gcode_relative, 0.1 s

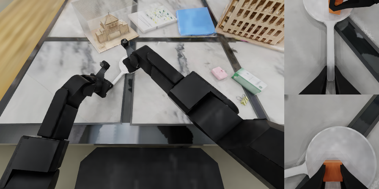R 671 91 30, 44 36 -82, 64 -77 0, 22. L 560 183 18, 53 -37 -76, -57 -82 -1, 13. Base. Camera 220 25 515, 50 1 -86, 1 -100 -1

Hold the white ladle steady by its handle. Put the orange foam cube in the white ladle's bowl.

T1 G91 G1 X0.2 Y-0.7 Z-0.3 A0.0 B0.0 C0.0 S19.2
T2 G91 G1 X0.0 Y0.0 Z0.0 A0.0 B0.0 C0.0 S10.3
